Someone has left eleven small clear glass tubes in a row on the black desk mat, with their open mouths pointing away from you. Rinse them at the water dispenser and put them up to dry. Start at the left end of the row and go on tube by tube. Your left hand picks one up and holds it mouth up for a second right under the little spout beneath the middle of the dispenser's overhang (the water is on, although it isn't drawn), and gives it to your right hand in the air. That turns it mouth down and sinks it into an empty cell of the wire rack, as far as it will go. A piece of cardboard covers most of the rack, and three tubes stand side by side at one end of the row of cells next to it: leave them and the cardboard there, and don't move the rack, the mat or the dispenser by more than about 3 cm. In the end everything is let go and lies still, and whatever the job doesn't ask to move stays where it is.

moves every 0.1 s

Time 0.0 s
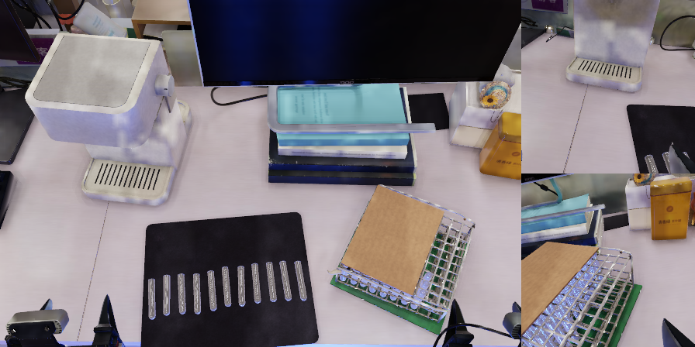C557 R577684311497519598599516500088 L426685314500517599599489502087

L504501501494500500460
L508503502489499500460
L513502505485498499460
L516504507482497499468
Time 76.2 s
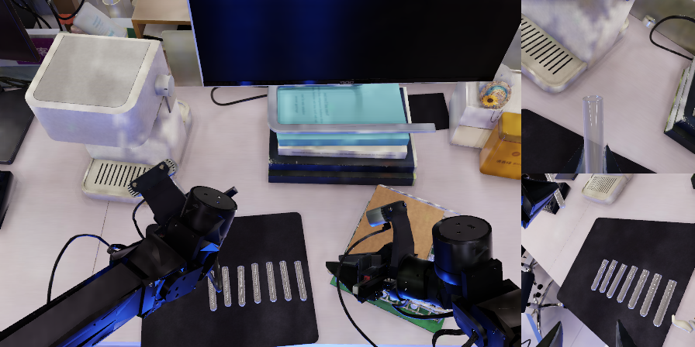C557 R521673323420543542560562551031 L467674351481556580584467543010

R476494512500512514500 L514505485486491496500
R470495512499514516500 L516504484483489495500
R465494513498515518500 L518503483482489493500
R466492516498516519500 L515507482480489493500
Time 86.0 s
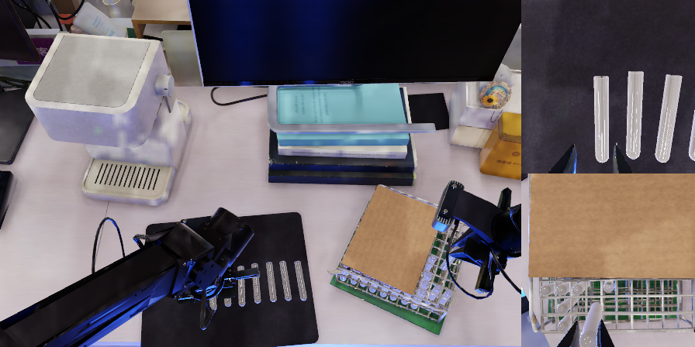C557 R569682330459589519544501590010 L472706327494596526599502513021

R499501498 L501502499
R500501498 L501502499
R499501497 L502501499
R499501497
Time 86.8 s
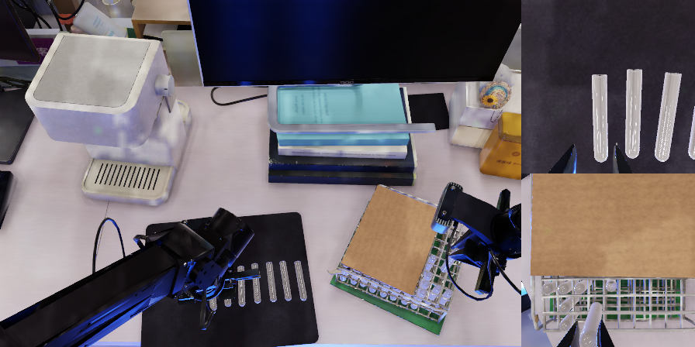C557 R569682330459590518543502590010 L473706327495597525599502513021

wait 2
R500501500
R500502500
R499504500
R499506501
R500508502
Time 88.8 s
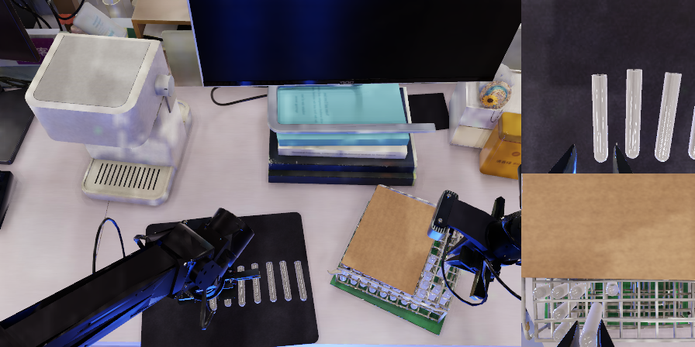C557 R568687330459589517543502590010 L473706327495597525599502513021

R500508500 L500511503
R500512501 L500517504500499499500
R500515501 L499519506
R500516501 L499517506
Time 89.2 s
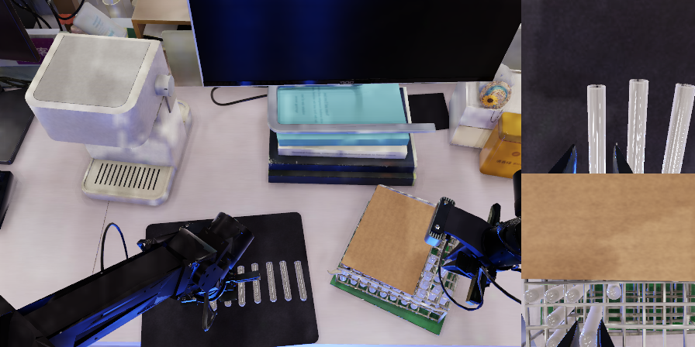C557 R568692329459589517544503590010 L473712328495597525599501514021

R500516502 L500514505
R500513502 L500509503
R500510502 L500506502
R500506501 L500503501
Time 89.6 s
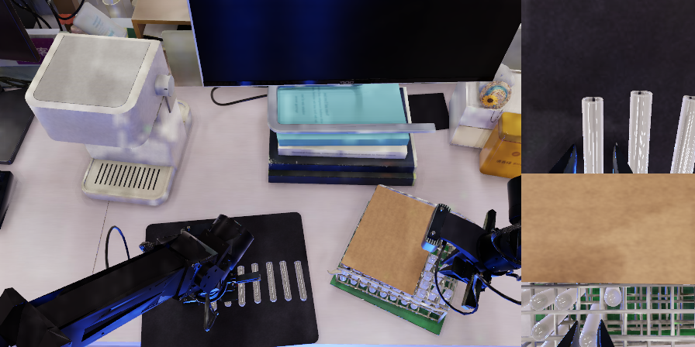C557 R568697330459589517544503590010 L473715329496597525599501514021

R500504501 L499503501
R500502500501500500514 L499503501500500500487
R500501500500500500508 L499503501500500500487
L497503500500500502494
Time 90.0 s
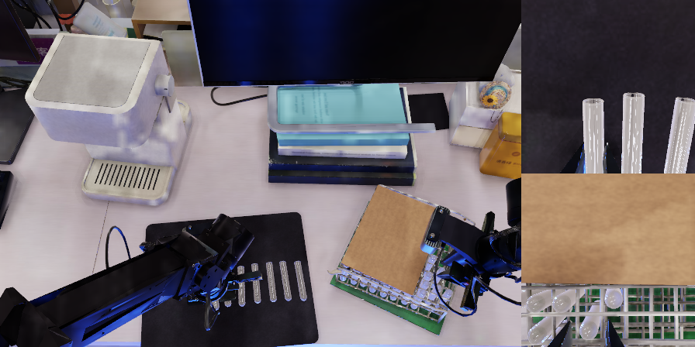C557 R568698329459589518544502590019 L474715329497597526599499513010

L496503499
L496503499
L496503499
R500496500 L496497500502500502500
R500492500 L495491501505500502500
R500483500 L488478505513501502500
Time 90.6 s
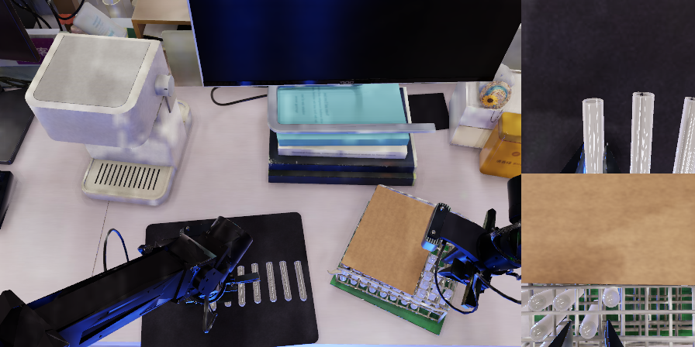C557 R568696330459589518544502590019 L471714329495596529599501513010

R500476499 L486467511519503501500
R500470498 L477459524523503500500
R500469497 L466460532524503500500
R500476497 L465467532521503500500
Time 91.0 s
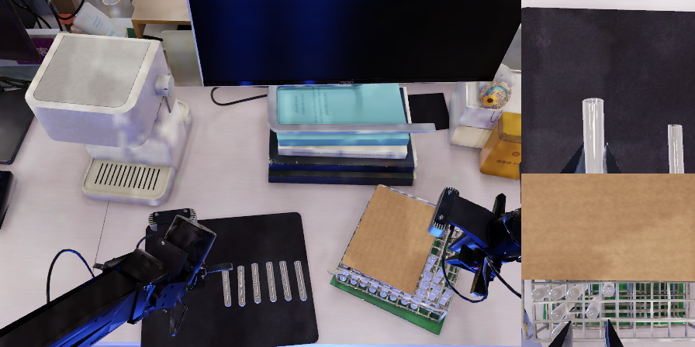C557 R568685330459589518544502590019 L460702336495585552599499511010

R500484497 L473474529517504500500
R500487497 L477479527515504499500
R500490498 L486483520512504498500
R500494499 L487483522513504499500
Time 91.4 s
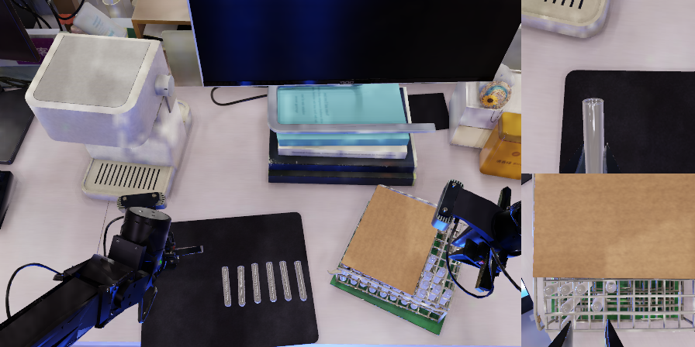C557 R568680330459589517544503590019 L450698345496576565600498509010

R500495499 L483483525514504499500
R500495499 L478481530516504499500
R500496499 L486482524513504498500
R500498500 L488483525513504498500
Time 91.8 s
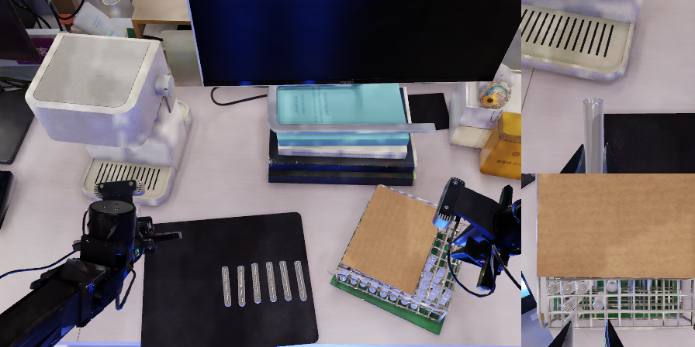C557 R568679330459589517544503590019 L441694353497567575600497506010

L485485528514504499500
L480485532516504499500
L488484525514504499500
L490484527516505500500
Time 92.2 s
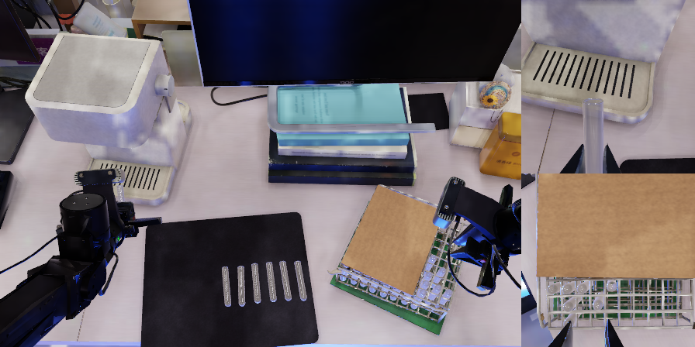C557 R568679330459589517544503590019 L433693362498556583600496504010

L489484532519505500500
L490484528517504499500
L493481528520505500500
L494482530523506500500
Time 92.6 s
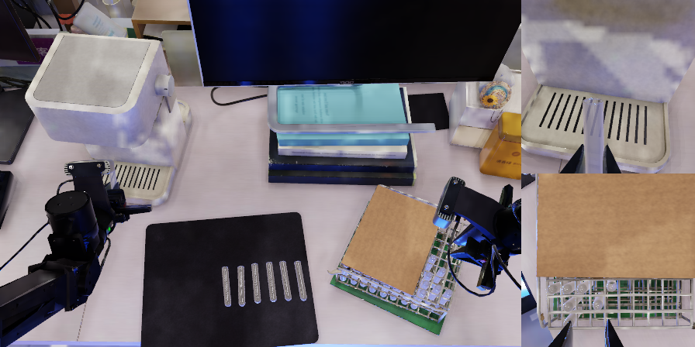C557 R568679330459589517544503590019 L428692372501540592600496501010

L497483521518504500500
L500481519519504500500
L501481521521505500500
L501484516517504500500
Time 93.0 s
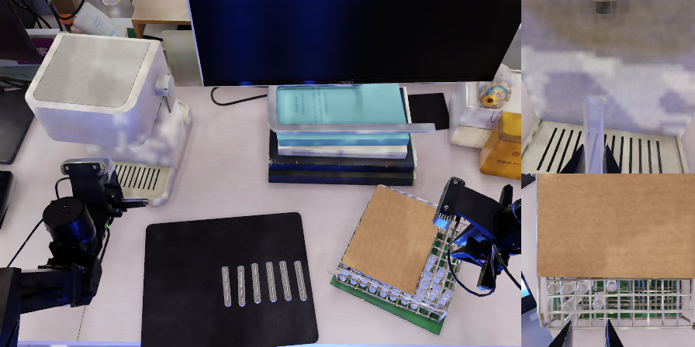C557 R568679330459589517544503590019 L426693378503523597600496498010

L502479515519504501500
L504480515520504501500
L504483512518504501500
L504481510518504501500
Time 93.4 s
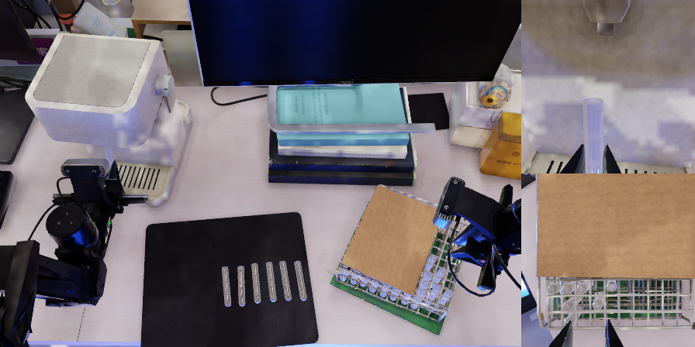C557 R568679330459589517544503590019 L426692383505508600600497495010

L504481509517504501500
L505483508517504501500
L505483508515504500500
L505485507513504500500
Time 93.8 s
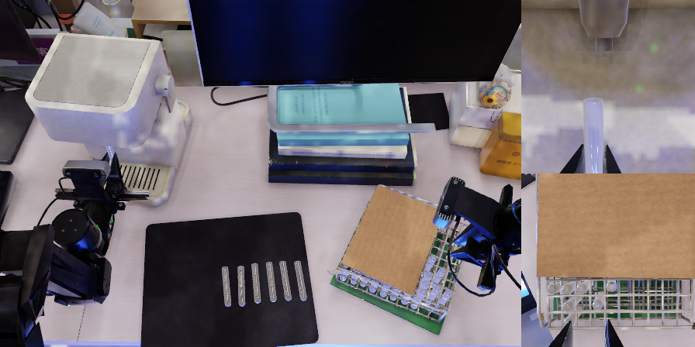C557 R568679330459589517544503590019 L426690386507491599600499493010

L505485504510503500500
L505487501506503500500
L505487500505503500500
L505489500504503500500
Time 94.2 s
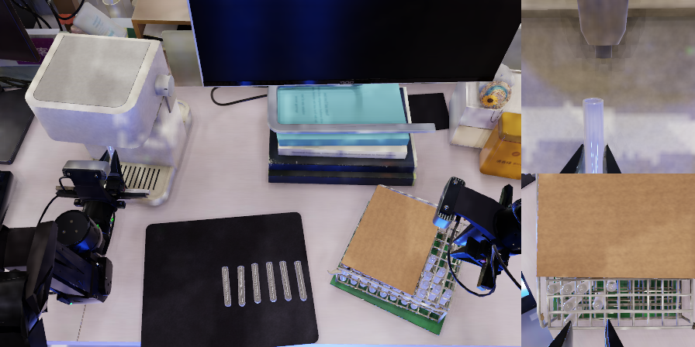C557 R568679330459589517544503590019 L426689387508487599600499492010

L505489500504502500500
L504489500504502500500
L504491500503502500500
L503494500
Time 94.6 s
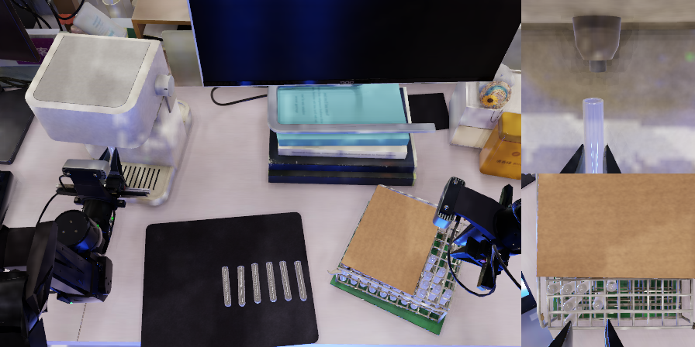C557 R568679330459589517544503590019 L426688387509485598600499490010

L502496500
L501497500
L500497500
hold
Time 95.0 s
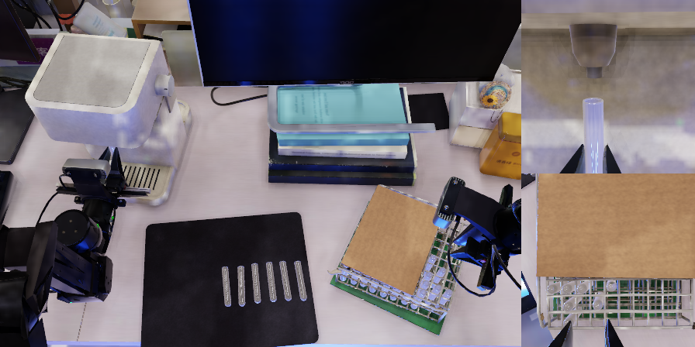C557 R568679330459589517544503590019 L427687387510484598599499490010

hold
hold
hold
R497497499500502504513 L499501495497499499500
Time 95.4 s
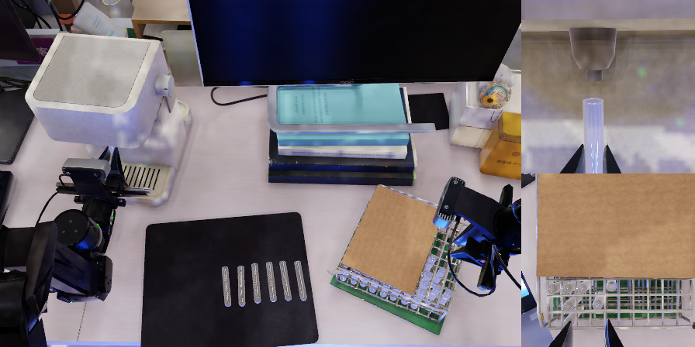C557 R568679330459589518544503590021 L427687387510484598599499490010

R494494498499505507513 L499501490495497497500
R485491497497509513508 L501502482491494494500
R478490496496512517500 L502504476487492492500
R471490496496512519500 L508502472486492492500
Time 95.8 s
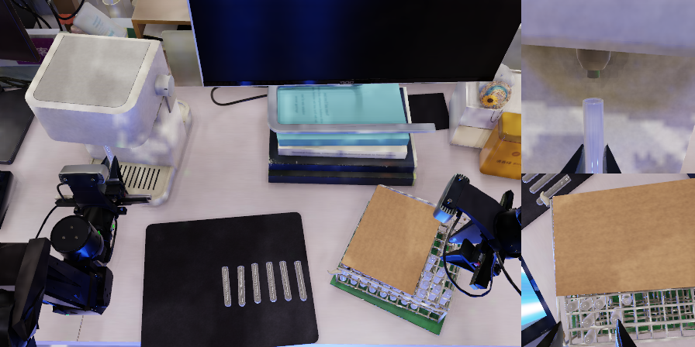C557 R563676329448583520552512584031 L428685379503494600600492496010

R467490498497512518500 L513502469485491491500
R474492500498509514500 L509504477488493493500
R474493501497509513500 L514504480487493493500
R470494500497510515500 L518504478484491492500
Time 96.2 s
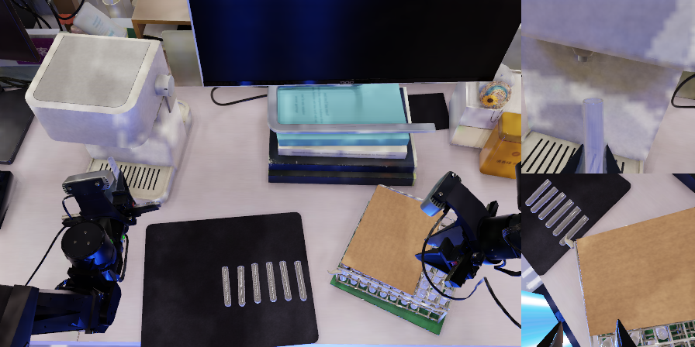C557 R553674328438575524559524577031 L434682370495509599598482507010

R474494500498508513500 L517502481487493494500
R474493501498509514500 L517506482486492494500
R470494501497510515500 L521505480484491493500
R474494501498508513500 L519502484487493495500
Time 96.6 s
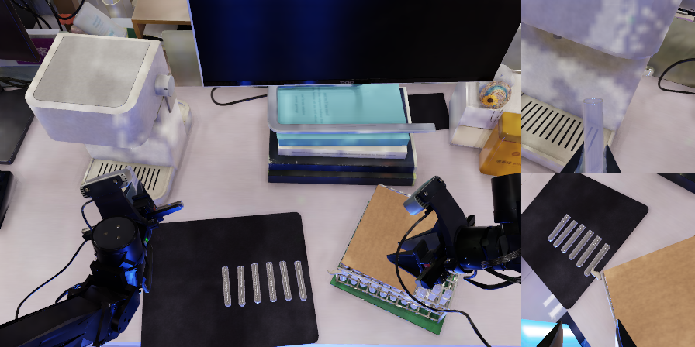C557 R543673327430565529562536570031 L444680363489524597596476517010

R474494503498509513500 L518502485487492495500
R470495503497510515500 L522503483484490494500
R475494503498508513500 L520501485487492494500
R475493504498509514500 L518503484487491494500
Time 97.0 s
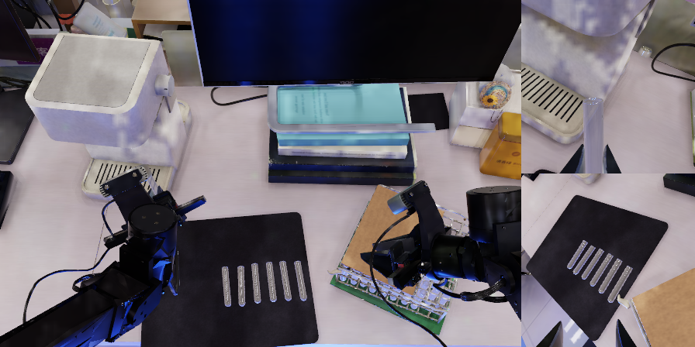C557 R534672327425556535563547561031 L453678358484539591591471529010

R470494503498510515500 L522502482485490494500
R475495504499508512500 L520501485488492495500
R477494507499510513500 L518504484486492496500
R473495506498511515500 L522504483484490496500
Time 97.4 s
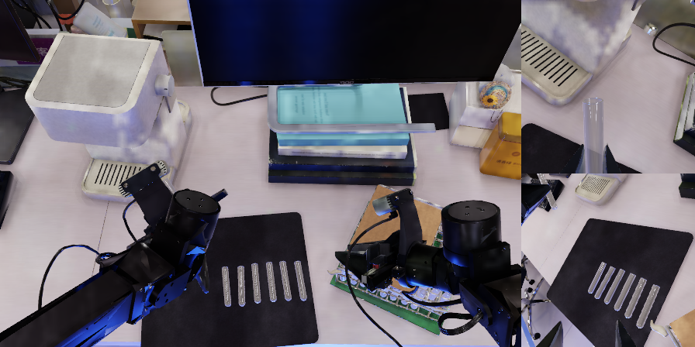C557 R524673327421546541561559553031 L463675353481553582586468541010

R476495505499509512500 L519502485488492496500
R475493507499510514500 L514505484486491496500
R469496508498512516500 L516503484484489495500
R464497508497514519500 L519503482482489493500
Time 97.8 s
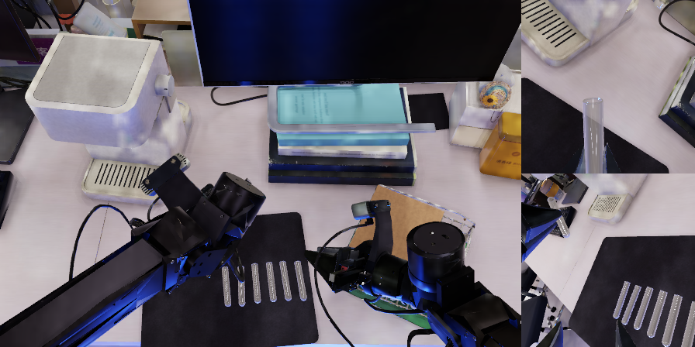C557 R513674328420535549557570543031 L473673349479568571578468554010

R464494510498515520500 L516506482481490493500
R469493511499515520500 L511507484480489493500
R474493511498515520500 L509506485481489493500
R487492508500510514500 L503507487487493497500
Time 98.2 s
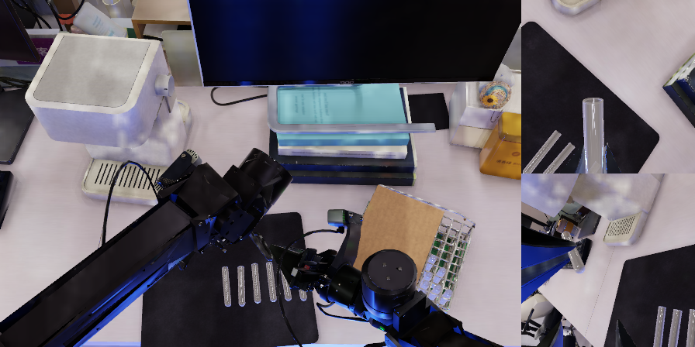C557 R501675330423521560547582532031 L479673345481583552567472569010

R490492507500510514500 L501507488487494497500
R488494507499511516500 L503505490485493495500
R491495505499509513500 L501505492488494497500
R493493506499510514500 L499505491488494498500
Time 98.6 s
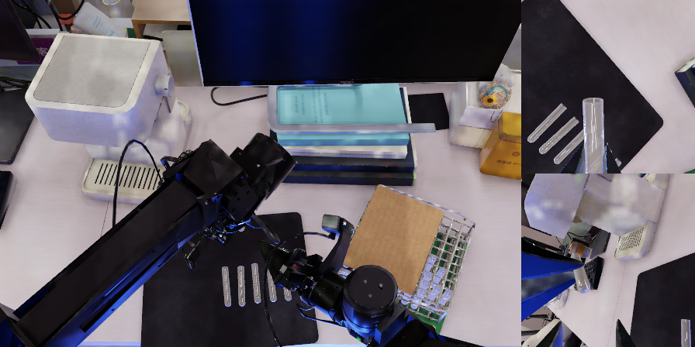C557 R497675332428512568538589525031 L482673343484591539559477577010

R493493506499511516500 L500504491488495498500
R494495504499508513500 L499505492490496499500
R497492505500509514500 L498505492493497501500
R496493506499510515500 L498505493494498501500
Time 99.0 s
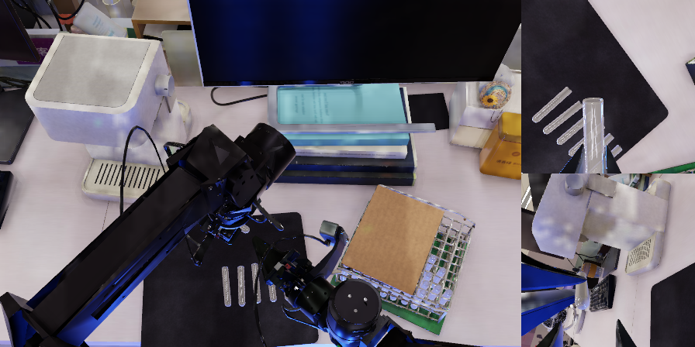C557 R494675333435504576528594519031 L483673342487594531554481582010

R496494504499509514500 L498504494495499501500
R498493505499509514500 L497504496496499502500
R498493505499509515500 L496504497497499503500
R498494504500508512500 L495504497498500503500
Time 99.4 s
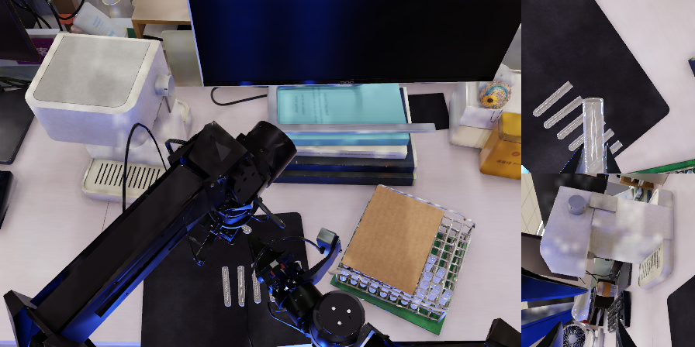C557 R492676335443498582516598514031 L484674341488595529553482583010

R499494503500506509500 L495504496498500503500
R501494502501503506500 L495503497498500503500
R501495501501502504500 L496501498
R501496501501501503500 L497501499
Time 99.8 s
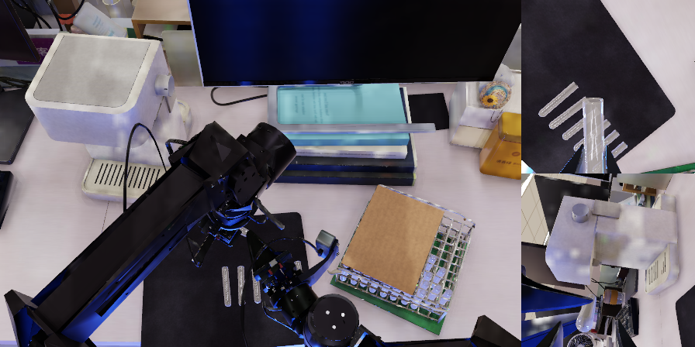C557 R492675335446495584512598513031 L483674341486595527553484583010

R501496501 L498501500
R501496500 L498501500
R501497500
hold
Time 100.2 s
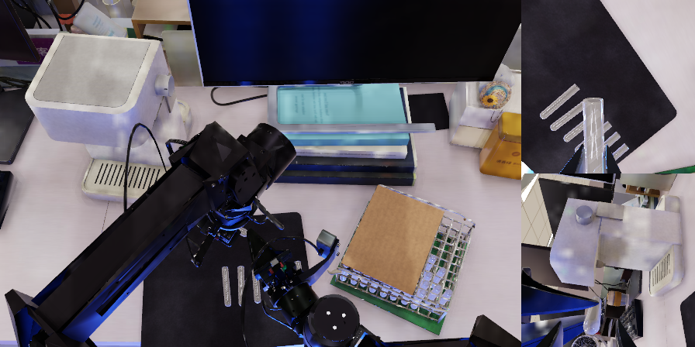C557 R492674335446494584510598514031 L482674341485595527553484583010

hold
hold
R496500502
R492500505
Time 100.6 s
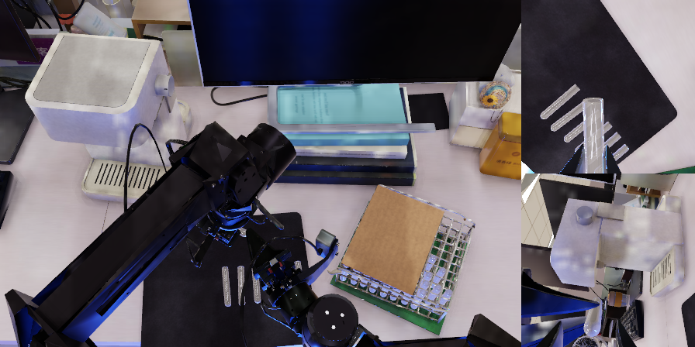C557 R491674336446493584510598514031 L482674341485595527553485583010

R490500506
R491501506
R494502504499500499491
R496502503499500499491
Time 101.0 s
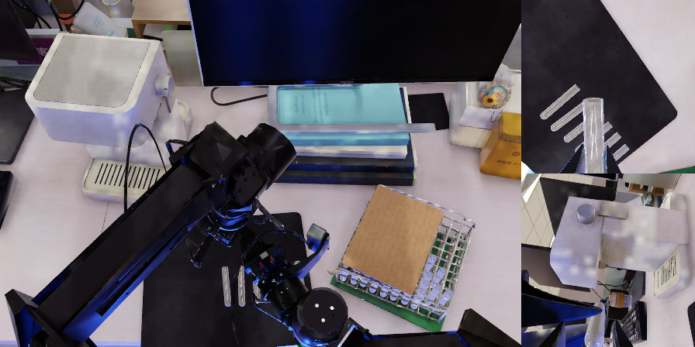C557 R488673338446493584509598515028 L482674341485595527553485583010

R498503501499500499479
R498502501499500499483
R499502500500500499492
hold
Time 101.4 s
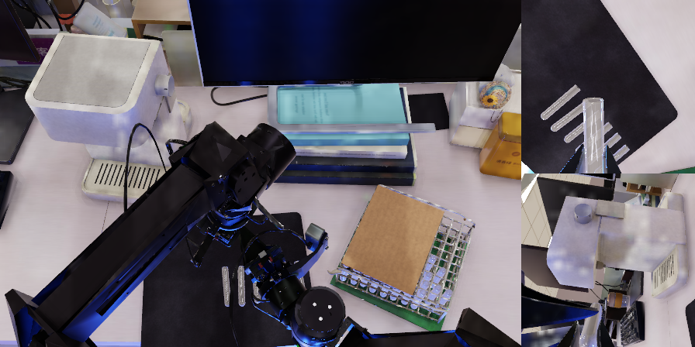C557 R488674338446494584510599514010 L482674341485595527553485583010

hold
hold
R499500500500500500504 L501500500500500500520
L501500500500500500520
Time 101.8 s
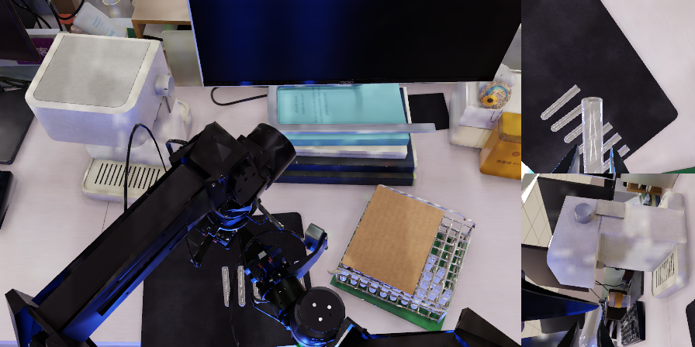C557 R488674338446493584510599514010 L482675341485595527553485583023

L500500500500500500512
hold
hold
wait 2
R503500499500499498500
